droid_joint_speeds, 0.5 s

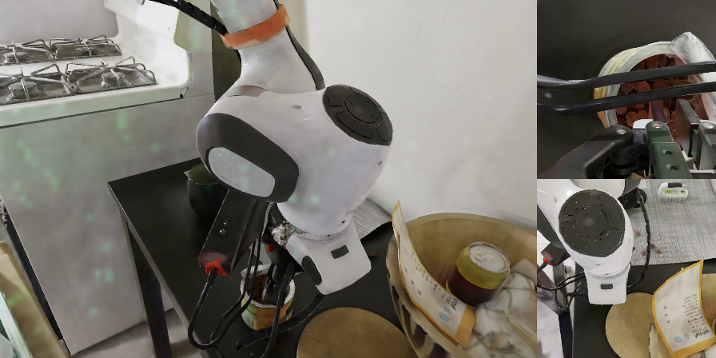R joints -8 12 -21 -144 40 144 -7, 388 -178 69, 8 31 -95, 84 49 23, 14. Camera 107 -428 500, 61 59 -53, 71 -70 5

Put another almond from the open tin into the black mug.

[-0.01, 0.00, 0.01, 0.00, 0.00, 0.00, 0.00, 0.84]
